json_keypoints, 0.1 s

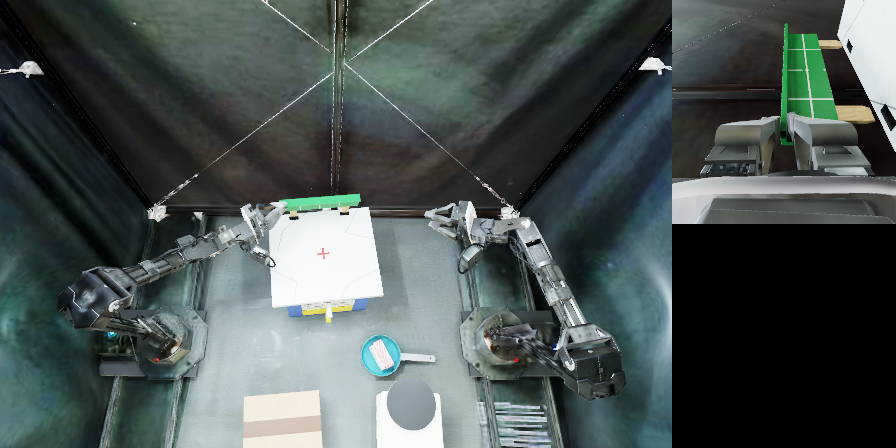R 253 -243 309, 29 86 -42, -14 -40 -91, 39. L 313 141 264, 52 -86 0, 0 0 -100, 5. Camera -223 18 1238, 45 -2 -90, 0 -100 2
{"right": {"points": [218.4, -346.3, 359.4, 257.0, -231.2, 335.7, 248.8, -254.9, 281.8]}, "left": {"points": [250.7, 243.4, 264.6, 312.9, 140.8, 252.1, 313.0, 140.8, 276.6]}}

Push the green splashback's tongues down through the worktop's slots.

{"right": {"points": [218.4, -346.3, 359.3, 257.0, -231.2, 335.9, 248.8, -254.9, 281.7]}, "left": {"points": [252.6, 245.4, 255.8, 314.7, 142.6, 247.0, 314.7, 142.9, 267.0]}}
